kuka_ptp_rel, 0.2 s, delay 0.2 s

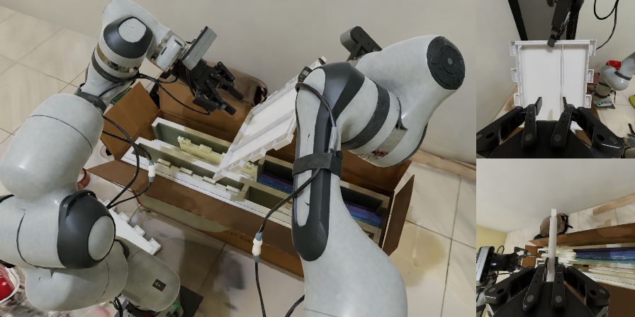R joints 3 -32 7 -110 33 109 11, 444 -11 747, 40 53 -75, 6 -83 -56, 17. L joints -3 -23 21 -115 -48 83 99, 426 156 668, 7 -84 -53, -100 -8 -1, 50. Camera -109 -115 1282, 52 25 -82, 44 -90 0

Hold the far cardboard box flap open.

R: PTP_REL {A1 0.64, A2 1.33, A3 -0.73, A4 1.20, A5 -0.13, A6 -0.81, A7 -3.05}
R: GRIP(0.0)
L: PTP_REL {A1 0.40, A2 3.30, A3 0.99, A4 2.35, A5 -0.62, A6 -1.13, A7 1.73}
L: GRIP(50.1)
